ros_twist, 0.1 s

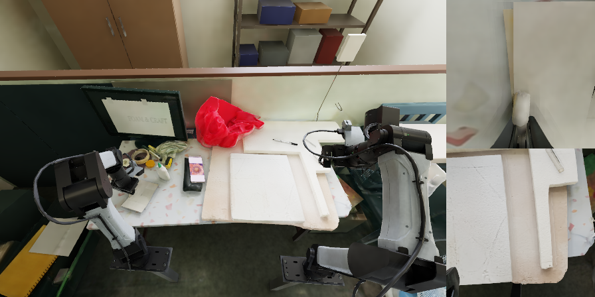R 269 -349 318, 46 1 -89, 0 -100 -1, 98. L 261 448 18, -2 -1 -100, -24 -97 1, 8. Camera -122 6 814, 65 3 -76, 6 -100 1

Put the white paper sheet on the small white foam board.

right_twist: {linear: {x: 0.000, y: 0.000, z: 0.000}, angular: {x: 0.00, y: 0.00, z: 0.00}}
right_gripper: {position: 0.098}
left_twist: {linear: {x: -0.001, y: 0.001, z: 0.051}, angular: {x: 0.00, y: 0.00, z: 0.00}}
left_gripper: {position: 0.002}
